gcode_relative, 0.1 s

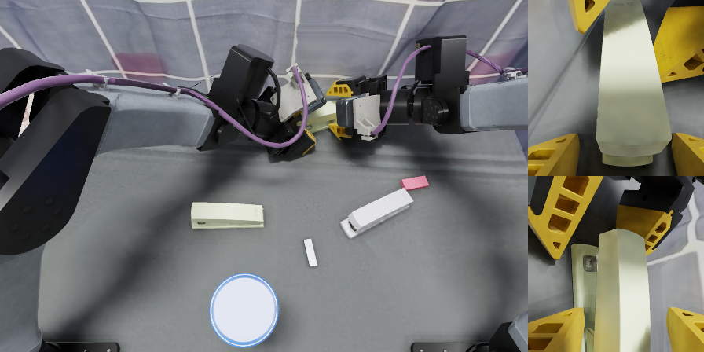R 419 -126 38, 30 82 -48, 72 14 68, 50. L 401 -70 13, 27 -74 -62, -94 -35 1, 57. Camera 53 2 554, 41 0 -91, 0 -100 0

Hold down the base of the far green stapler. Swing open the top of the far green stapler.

T1 G91 G1 X0.0 Y0.0 Z0.0 A0.0 B0.0 C0.0 S50.4
T2 G91 G1 X0.0 Y0.0 Z0.0 A0.0 B0.0 C0.0 S58.1
